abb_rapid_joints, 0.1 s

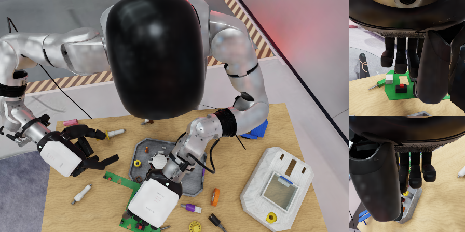R joints 13 -69 -21 21 14 -71 18, 107 -175 295, -35 74 -57, 90 43 -1, 63, tips 7 73 202, -10 190 198, -14 78 131, -32 80 122, -51 87 115. L joints -78 35 -54 -23 38 40 -22, 258 -97 282, -37 -49 -79, -73 68 -9, 14, tips -58 -101 196, -69 -159 185, -50 -79 119, -66 -79 108, -83 -84 96. Camera 295 -6 895, -39 5 -92, 13 99 0
T_ROB_R: MoveAbsJ [13.1,-69.3,-20.9,21.5,13.8,-70.8,18.0], vmax, fine, tool0;
T_ROB_R: g_MoveTo 63.2;
T_ROB_R: Set_thumb [7.1,73.1,202.5];
T_ROB_R: Set_index [-10.0,190.3,197.6];
T_ROB_R: Set_middle [-14.2,78.1,130.8];
T_ROB_R: Set_ring [-31.8,79.7,122.1];
T_ROB_R: Set_little [-51.4,87.3,115.3];
T_ROB_L: MoveAbsJ [-78.0,35.0,-54.1,-23.2,37.7,40.4,-22.5], vmax, fine, tool0;
T_ROB_L: g_MoveTo 14.0;
T_ROB_L: Set_thumb [-57.6,-100.7,195.9];
T_ROB_L: Set_index [-69.3,-158.7,184.8];
T_ROB_L: Set_middle [-49.6,-79.0,118.9];
T_ROB_L: Set_ring [-65.6,-78.6,108.1];
T_ROB_L: Set_little [-83.4,-83.6,96.0];

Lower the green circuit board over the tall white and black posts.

T_ROB_R: g_MoveTo 69.2;
T_ROB_R: Set_thumb [7.1,73.5,202.7];
T_ROB_R: Set_index [-10.0,189.5,197.7];
T_ROB_R: Set_ring [-31.7,79.7,121.9];
T_ROB_L: MoveAbsJ [-71.0,41.8,-49.4,-34.4,37.8,44.6,-23.0], vmax, fine, tool0;
T_ROB_L: g_MoveTo 0.0;
T_ROB_L: Set_thumb [-57.5,-100.3,195.9];
T_ROB_L: Set_index [-69.3,-158.3,184.7];
T_ROB_L: Set_little [-83.3,-83.6,95.9];
